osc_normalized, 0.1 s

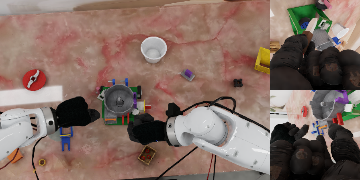R 333 -51 233, 51 12 -85, 24 -97 1, 23, tips 13 -128 197, 9 -164 196, 8 -122 129, 21 -120 123, 32 -118 111. L 388 105 174, -1 -27 -96, 49 -84 23, 9, tips 0 131 184, -4 157 186, -1 122 126, 9 123 120, 18 125 100. Camera 79 -20 1214, 34 -3 -94, -9 -100 0

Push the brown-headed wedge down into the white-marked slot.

[0.000, 0.000, 0.000, 0.000, 0.000, 0.000, 0.47, 0.000, 0.000, 0.000, 0.000, 0.000, 0.000, 0.000, 0.000, 0.000, 0.000, 0.000, 0.000, 0.000, 0.000, 0.000, 0.056, -0.035, 0.000, -0.072, 0.144, 0.089, 1.00, 0.000, 0.000, 0.000, 0.000, 0.000, 0.000, 0.000, 0.000, 0.000, 0.000, 0.000, 0.000, 0.000, 0.000, 0.000]
